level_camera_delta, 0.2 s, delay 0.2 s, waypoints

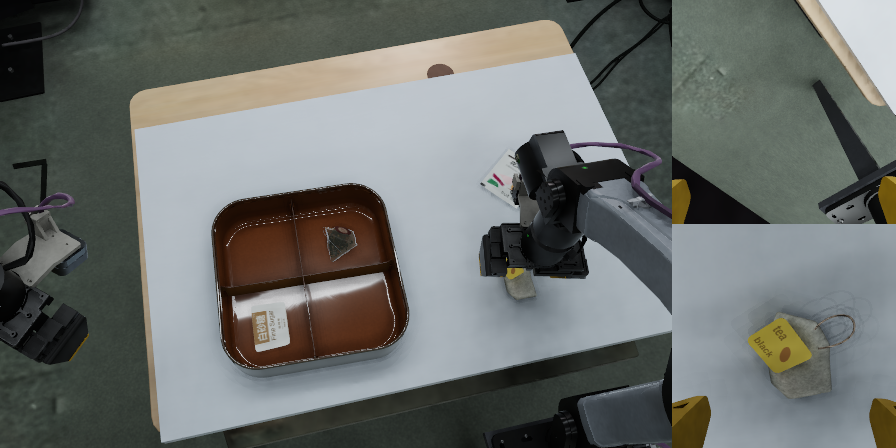R 267 801 304, 0 100 1, 100 0 -2, 77. L -352 682 195, 0 100 -1, 88 0 -48, 92. Camera 852, 0 91 42, 100 0 0

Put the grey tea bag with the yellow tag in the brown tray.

R503511497499496499501 L500500500500500500501
